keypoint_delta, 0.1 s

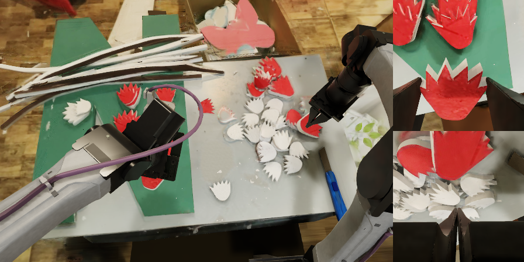R 296 631 271, -5 100 -6, 67 -2 -74, 0. L -96 601 152, 7 93 35, 98 1 -20, 69. Camera 700, 0 93 37, 100 0 0

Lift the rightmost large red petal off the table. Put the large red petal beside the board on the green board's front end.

R524501499481497516476500512 L465506499496502492512501499
